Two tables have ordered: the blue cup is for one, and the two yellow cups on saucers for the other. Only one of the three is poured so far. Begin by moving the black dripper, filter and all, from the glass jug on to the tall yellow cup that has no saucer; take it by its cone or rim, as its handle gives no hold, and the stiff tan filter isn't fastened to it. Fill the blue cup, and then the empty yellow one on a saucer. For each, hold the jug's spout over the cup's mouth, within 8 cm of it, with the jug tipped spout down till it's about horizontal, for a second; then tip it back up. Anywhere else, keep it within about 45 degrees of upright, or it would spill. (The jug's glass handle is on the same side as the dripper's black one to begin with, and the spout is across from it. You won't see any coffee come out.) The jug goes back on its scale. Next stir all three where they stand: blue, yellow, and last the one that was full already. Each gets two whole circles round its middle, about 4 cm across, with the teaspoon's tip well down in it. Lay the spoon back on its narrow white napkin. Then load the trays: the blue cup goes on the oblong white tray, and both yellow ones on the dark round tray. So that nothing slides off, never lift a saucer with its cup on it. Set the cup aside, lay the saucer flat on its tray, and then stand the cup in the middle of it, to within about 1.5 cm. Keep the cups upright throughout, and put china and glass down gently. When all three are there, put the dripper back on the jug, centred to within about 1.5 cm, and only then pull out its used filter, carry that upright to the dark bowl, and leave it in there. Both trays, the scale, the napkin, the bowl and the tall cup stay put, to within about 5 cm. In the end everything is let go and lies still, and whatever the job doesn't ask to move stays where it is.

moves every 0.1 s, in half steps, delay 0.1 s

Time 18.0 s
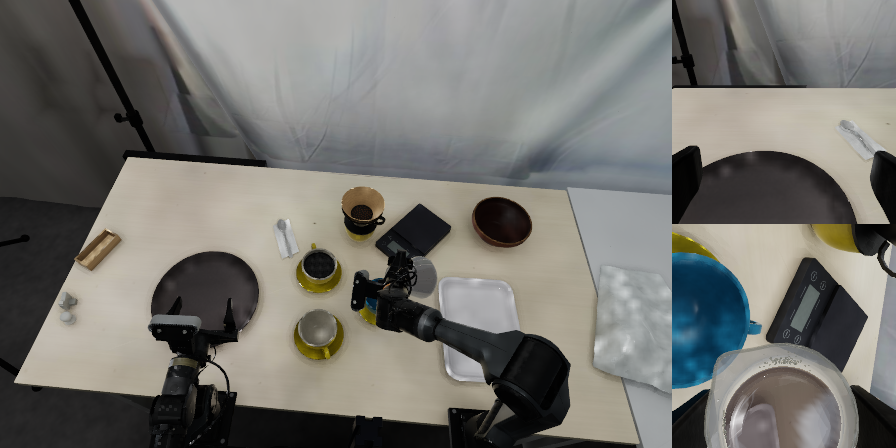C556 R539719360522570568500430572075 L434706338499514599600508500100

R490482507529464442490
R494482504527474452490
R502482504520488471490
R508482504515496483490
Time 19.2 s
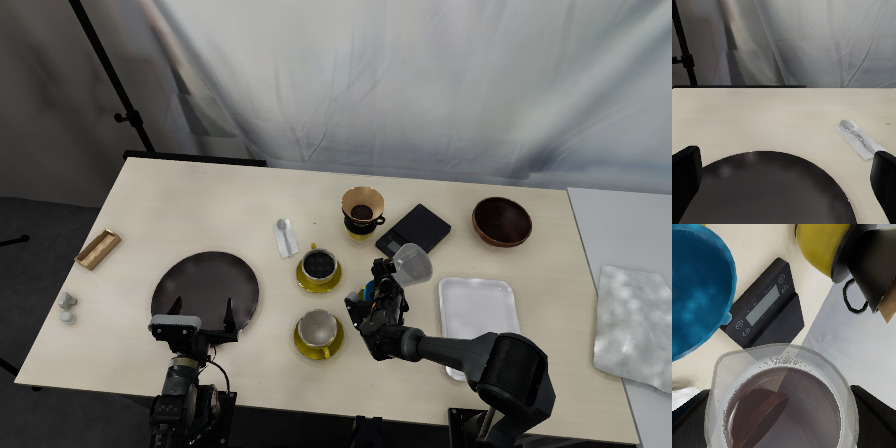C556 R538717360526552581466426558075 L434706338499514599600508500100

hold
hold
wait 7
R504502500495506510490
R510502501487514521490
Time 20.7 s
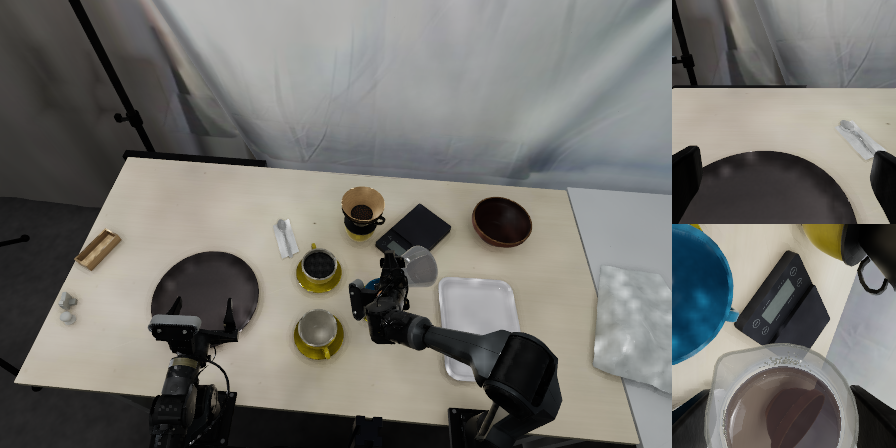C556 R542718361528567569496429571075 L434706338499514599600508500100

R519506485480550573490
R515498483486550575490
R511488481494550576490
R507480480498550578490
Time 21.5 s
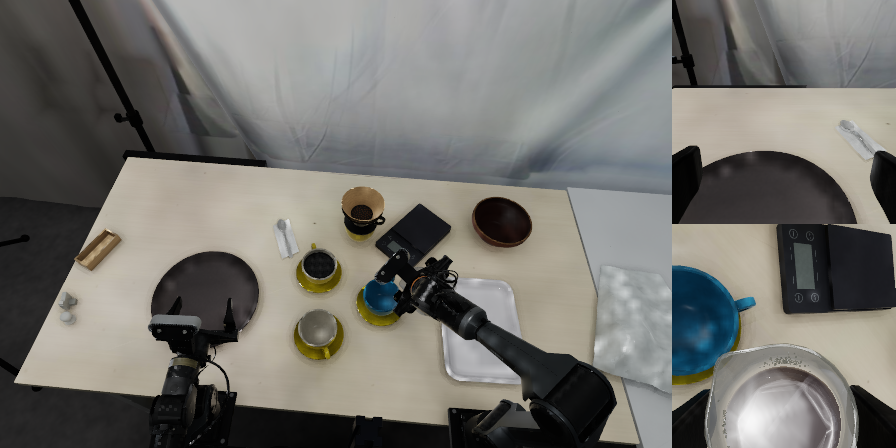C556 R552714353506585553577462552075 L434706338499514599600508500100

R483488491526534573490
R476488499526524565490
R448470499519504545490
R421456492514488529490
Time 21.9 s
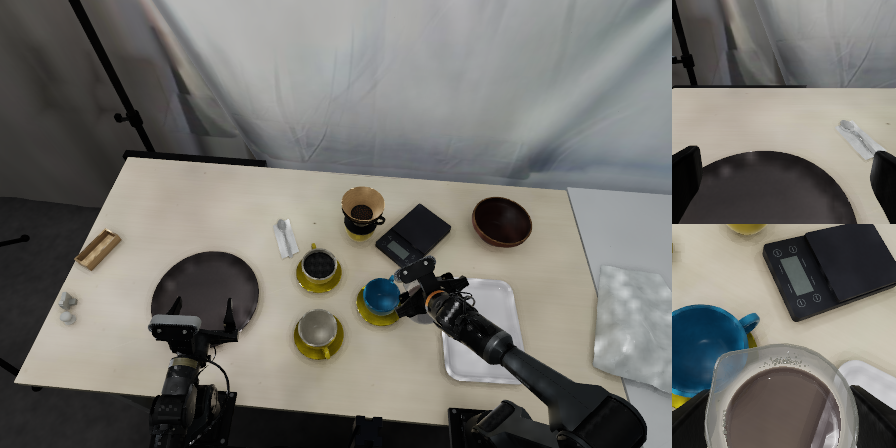C556 R552714350493578562593483533075 L434706338499514599600508500100

R379456479511464519490
R344460469509450518490
R326474462507442516490
R319488460505438516490
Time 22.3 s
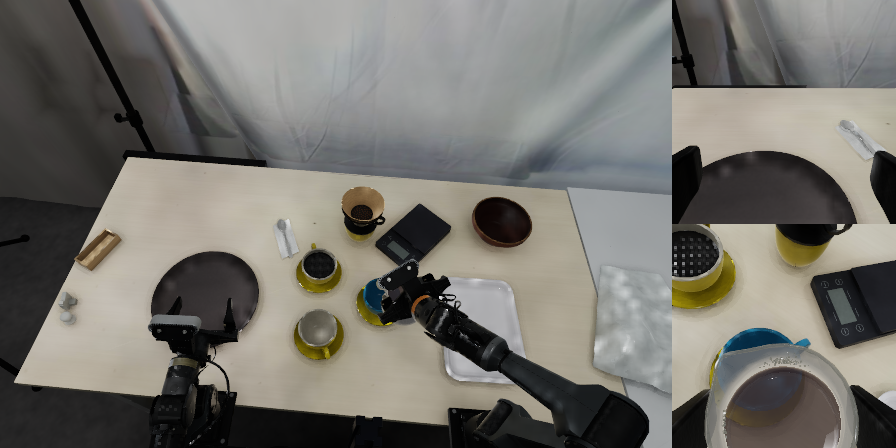C556 R534710345477576561584483552075 L434706338499514599600508500100

R340508465505448516490
R364520472505460516490
R407510485508470498490
R442494495513474479490
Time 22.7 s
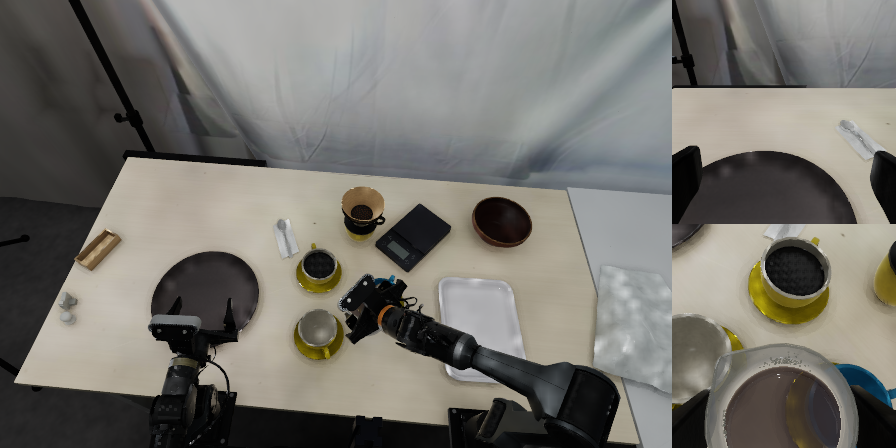C556 R514715340465577553568482571075 L434706338499514599600508500100

R456488505522470459490
R464496506525466446490
R463510510529458442490
R459518510533452444490
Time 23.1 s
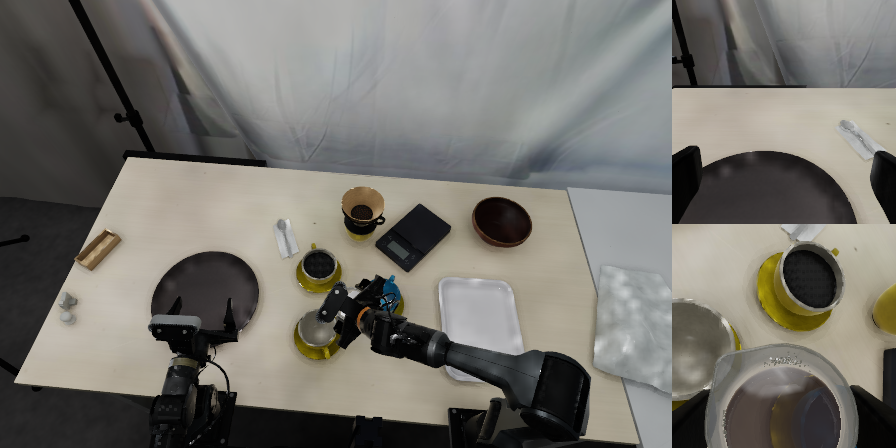C556 R510715341479579558545456577075 L434706338499514599600508500100

R454518509537448450490
R452514507539446454490
R454504503544446455490
R456498499548446455490
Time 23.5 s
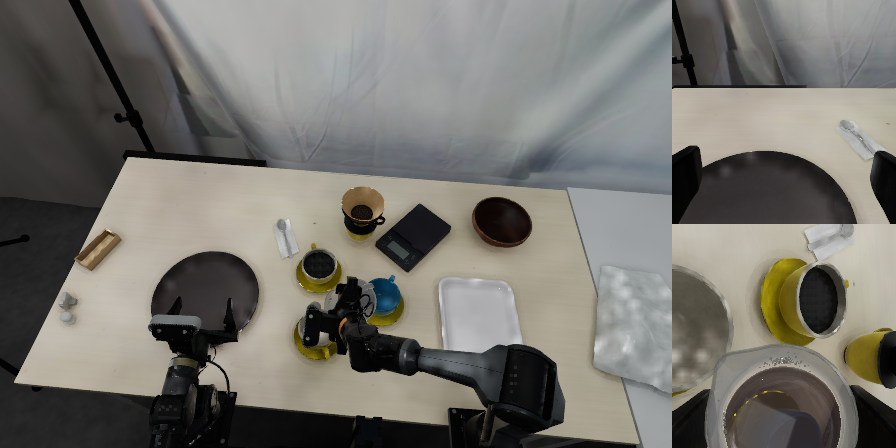C556 R503718342483571568505432573075 L434706338499514599600508500100

R462496496543446451490
R468498496539446448490
R470500496533446446490
R472502494531446444490
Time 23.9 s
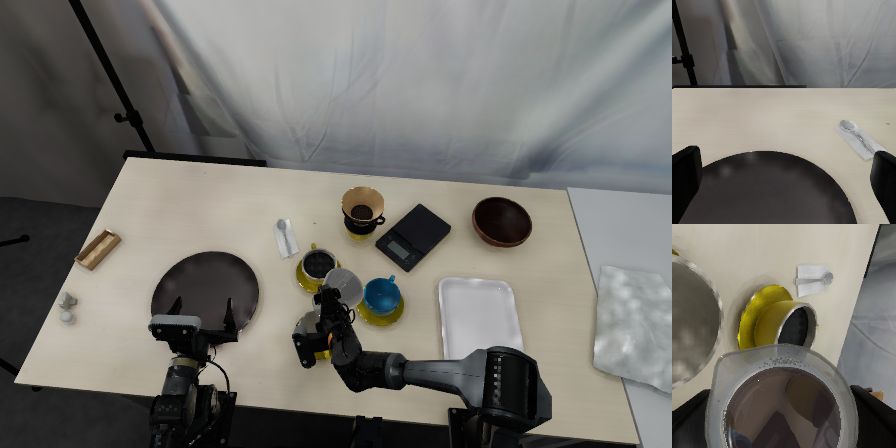C556 R497717342478559578466421550075 L434706338499514599600508500100

R477504491529456454490
R485506489530466464490
R494506492519480481490
R500506496510492491490
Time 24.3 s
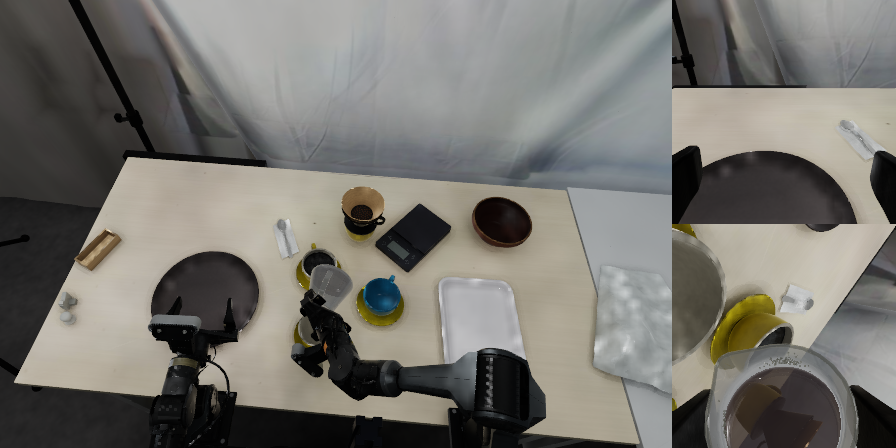C556 R493717341472552581440425527075 L434706338499514599600508500100

R504504498
R506506498
R506506498
R506508498
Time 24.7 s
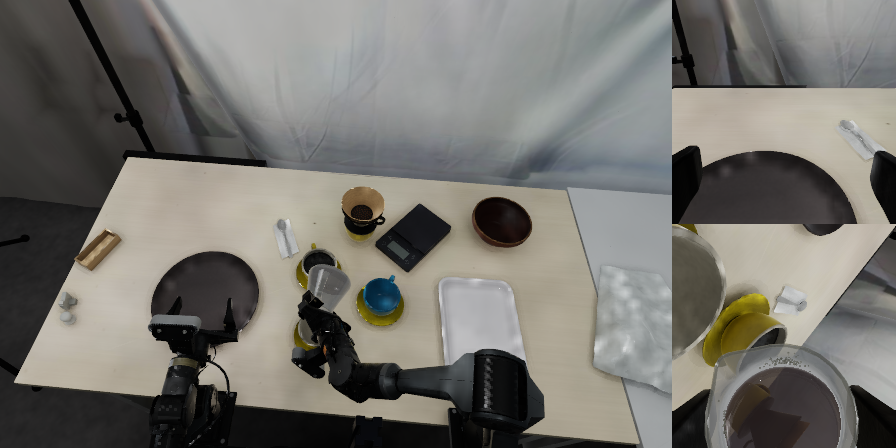C556 R493717341472551582439425526075 L434706338499514599600508500100

R506506498
R504504500
hold
hold
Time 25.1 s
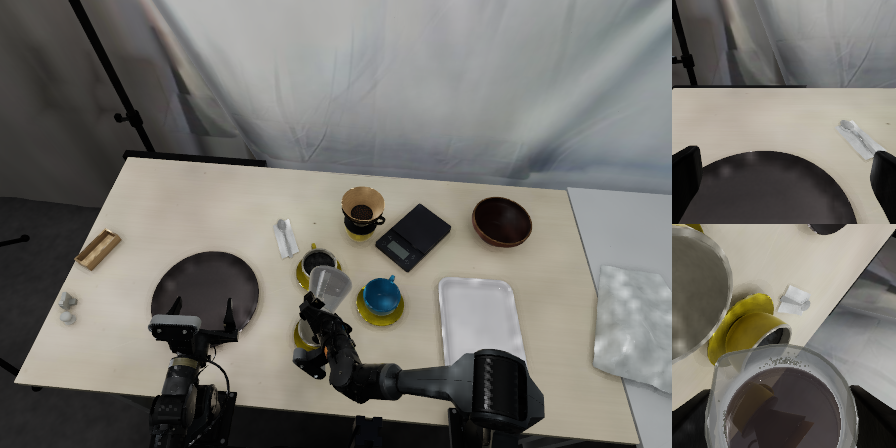C556 R494717340473551581439425526075 L434706338499514599600508500100

hold
R504500504490506507490
R508500508479514513490
R518502507472530530490
R520498505467542546490
R520494503465548558490
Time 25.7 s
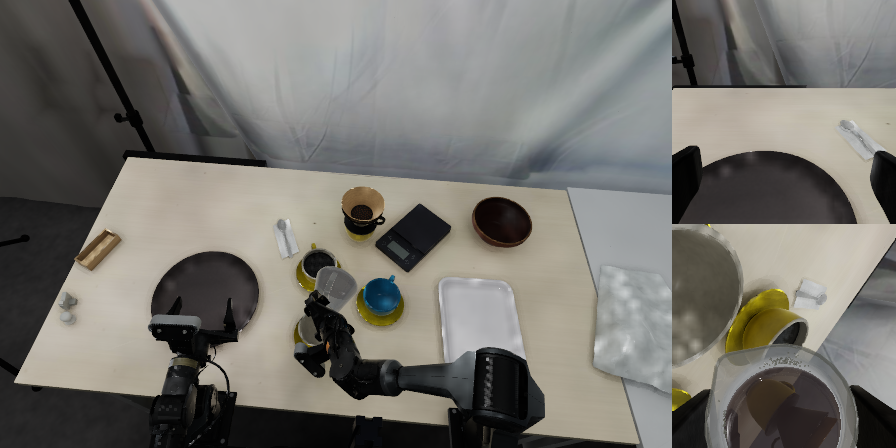C556 R497720341479558579450424542075 L434706338499514599600508500100

R520494503464552564490
R518492503457552563490
R516490501451550561490
R514484497451548561490
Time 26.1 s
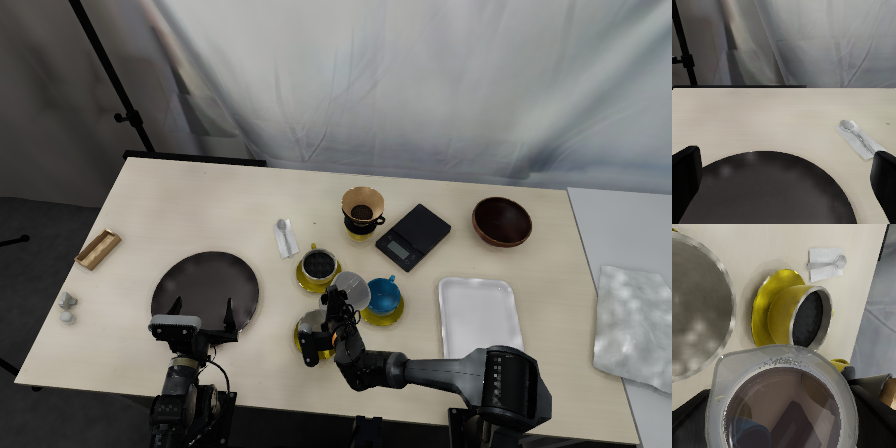C556 R503720342485567572490426567075 L434706338499514599600508500100

R514478493454548563490
R509468489458548567490
R507460488460546570490
R501460488466540576490
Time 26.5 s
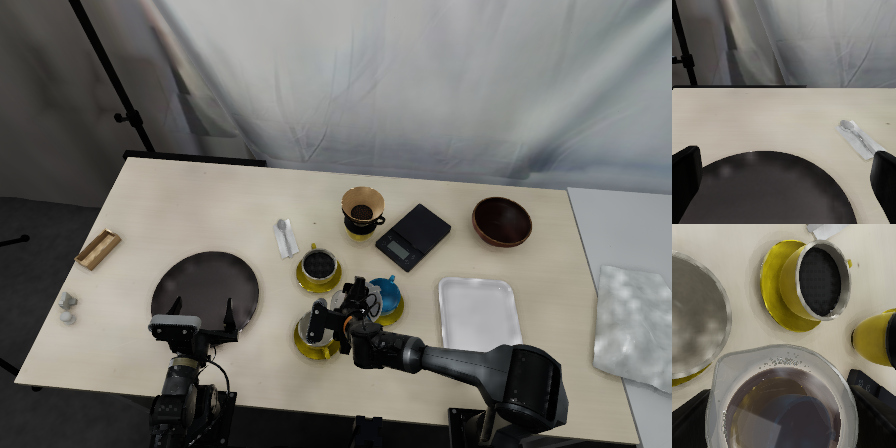C556 R510718342485578560532446578075 L434706338499514599600508500100

R495464488471534582490
R487476491475528582490
R482484493478524579490
R487474515489516559490
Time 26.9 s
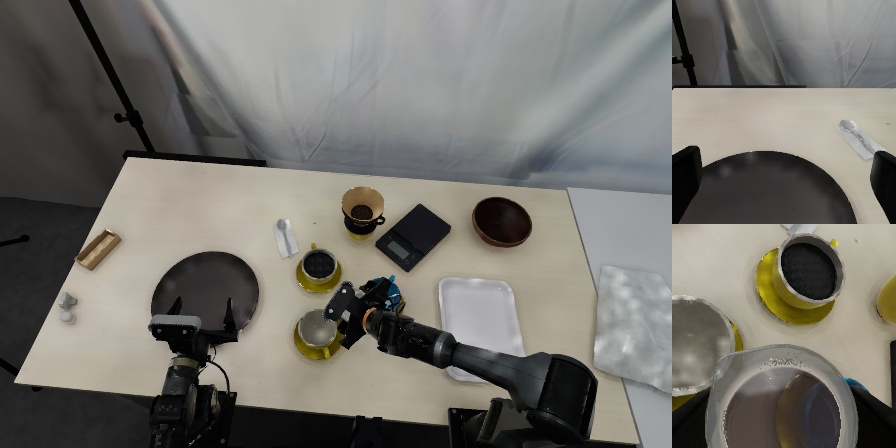C556 R513716340468578554563475574075 L434706338499514599600508500100

R498460536496512540490
R520450565501512526490
R533446584505516522490
R549444613509524522490
